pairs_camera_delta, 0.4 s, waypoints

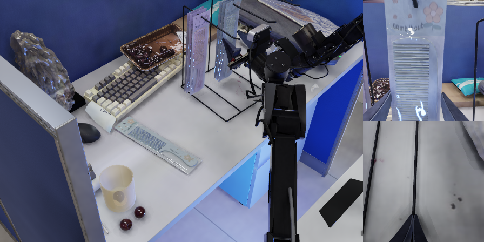R 307 -138 1338, -50 30 81, 75 -32 58, 4. L 147 -239 1201, -63 -70 33, 75 -45 48, 60. Camera 843, 0 -72 -70

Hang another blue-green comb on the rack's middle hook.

R: position x=+0 y=+0 z=+0 rotation rx=+0.0 ry=+0.1 rz=+0.0 grip=-4 | L: position x=+1 y=-1 z=+1 rotation rx=+0.2 ry=+0.4 rz=+0.2 grip=-14
